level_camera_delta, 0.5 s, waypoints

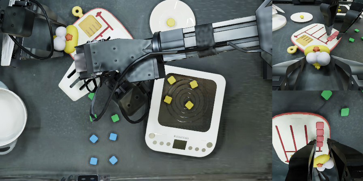R 6 848 51, -3 100 0, -72 -2 -69, 19. L -60 865 104, 87 47 -15, -14 -5 -99, 54. Camera 884, 11 99 0, 99 -11 0

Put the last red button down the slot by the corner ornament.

R506474504500502502512 L501500500500500500460
